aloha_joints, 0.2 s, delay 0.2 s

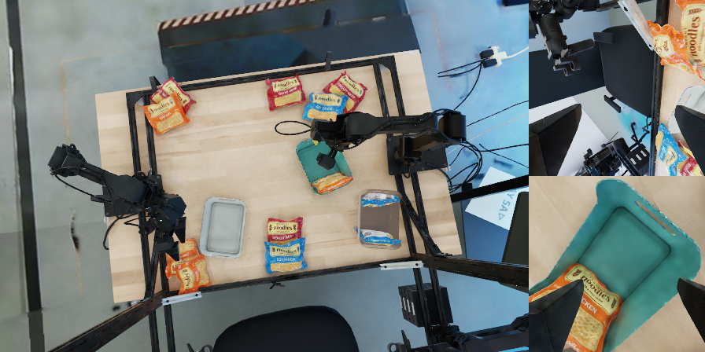R joints -12 84 62 -58 -5 25, 42 -178 129, -5 18 -98, 80 -57 -15, 79. L joints -30 44 44 -46 38 135, -205 324 232, -81 -15 -57, 59 -10 -80, 79. Camera -209 74 1448, 15 -2 -99, -15 -99 0
[-0.529, 0.773, 0.766, -0.795, 0.662, 2.354, 0.99, -0.207, 1.469, 1.086, -1.015, -0.087, 0.433, 0.99]

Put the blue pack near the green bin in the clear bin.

[-0.529, 0.773, 0.766, -0.795, 0.662, 2.354, 1.00, -0.453, 1.292, 0.849, -0.740, -0.008, 0.869, 0.99]
